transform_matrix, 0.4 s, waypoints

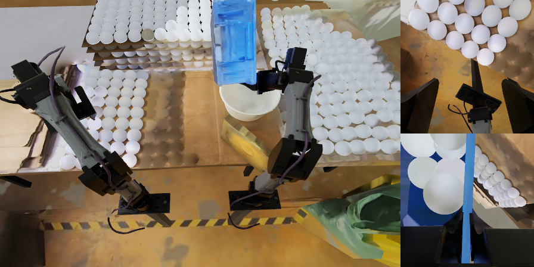R 378 -179 319, 61 54 -58, -66 -5 -75, 7. L 215 405 312, 40 22 -89, 49 -87 0, 87. Camera -180 11 911, 49 -2 -87, -4 -100 1
right matrix: 0.429 -0.662 0.615 0.378 -0.842 -0.047 0.537 -0.179 -0.327 -0.748 -0.578 0.319; gripper: 0.007
left matrix: 0.777 0.487 0.399 0.215 0.434 -0.874 0.220 0.405 0.456 0.002 -0.890 0.312; gripper: 0.087

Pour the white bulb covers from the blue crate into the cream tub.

right matrix: 0.556 -0.582 0.594 0.357 -0.694 0.069 0.717 -0.181 -0.458 -0.810 -0.365 0.337; gripper: 0.000
left matrix: 0.780 0.481 0.400 0.215 0.429 -0.877 0.218 0.404 0.456 0.001 -0.890 0.312
